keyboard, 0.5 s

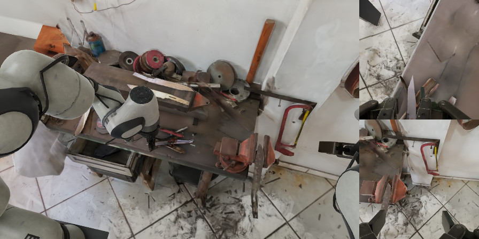R 413 564 267, 9 88 47, 98 -1 -19, 88. L -118 905 473, -2 100 9, -20 -9 98, 29. Camera 957, 0 84 54, 100 0 0

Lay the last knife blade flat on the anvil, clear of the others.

L> f12 w1
